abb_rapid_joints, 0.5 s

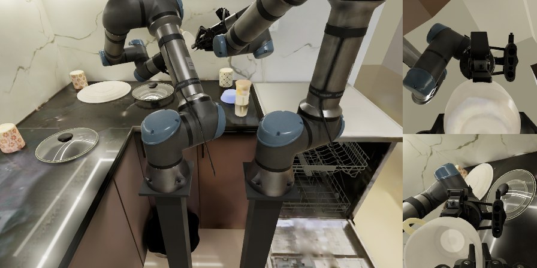R joints -63 -89 -127 -3 130 29, 459 106 319, 24 84 -48, 42 -54 -73, 11. L joints -57 -132 -83 -184 60 56, 449 146 333, -29 -79 54, 88 1 48, 81. Camera -560 5 579, 82 7 -57, 7 -100 -3
T_ROB_R: MoveAbsJ [-63.3,-89.1,-126.6,-3.4,129.9,29.0], vmax, fine, tool0;
T_ROB_R: g_MoveTo 11.0;
T_ROB_L: MoveAbsJ [-56.7,-131.7,-83.0,-183.9,60.1,56.4], vmax, fine, tool0;
T_ROB_L: g_MoveTo 81.0;

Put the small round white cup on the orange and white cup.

T_ROB_R: MoveAbsJ [-63.3,-89.1,-126.7,-3.1,129.9,29.0], vmax, fine, tool0;
T_ROB_R: g_MoveTo 0.2;
T_ROB_L: MoveAbsJ [-56.7,-131.7,-83.0,-183.8,60.0,56.4], vmax, fine, tool0;
T_ROB_L: g_MoveTo 87.6;
